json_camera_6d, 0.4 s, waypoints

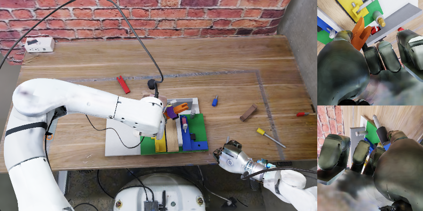R 268 181 1044, -1 0 100, 92 39 1, 17, tips 43 -147 237, 44 -173 238, 32 -140 150, 53 -143 142, 67 -149 120. L 15 45 1025, 17 51 85, -22 -82 53, 26, tips -6 149 237, -7 190 237, 4 149 142, 22 154 132, 41 162 118. Camera 1123, 0 -48 -88
{"right": {"position": [0.268, 0.181, 1.044], "rotation": [0.389, -0.921, 0.006, 0.921, 0.390, 0.007], "gripper": 0.017, "thumb": [0.043, -0.147, 0.237], "index": [0.044, -0.173, 0.238], "middle": [0.032, -0.140, 0.150], "ring": [0.053, -0.143, 0.142], "little": [0.067, -0.149, 0.120]}, "left": {"position": [0.015, 0.045, 1.025], "rotation": [-0.961, 0.276, 0.024, -0.222, -0.816, 0.533], "gripper": 0.026, "thumb": [-0.006, 0.149, 0.237], "index": [-0.007, 0.190, 0.237], "middle": [0.004, 0.149, 0.142], "ring": [0.022, 0.154, 0.132], "little": [0.041, 0.162, 0.118]}}

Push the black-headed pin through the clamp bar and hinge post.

{"right": {"position": [0.148, 0.161, 1.067], "rotation": [0.138, -0.990, 0.020, 0.966, 0.139, 0.219], "gripper": 0.000, "thumb": [0.043, -0.147, 0.237], "index": [0.044, -0.173, 0.238], "middle": [0.032, -0.140, 0.150], "ring": [0.053, -0.143, 0.142], "little": [0.067, -0.149, 0.120]}, "left": {"position": [0.017, 0.067, 1.079], "rotation": [-0.943, -0.030, -0.332, -0.130, -0.884, 0.449], "gripper": 0.000, "thumb": [-0.006, 0.148, 0.237], "index": [-0.007, 0.189, 0.237], "middle": [0.004, 0.149, 0.142], "ring": [0.022, 0.153, 0.132], "little": [0.041, 0.162, 0.118]}}
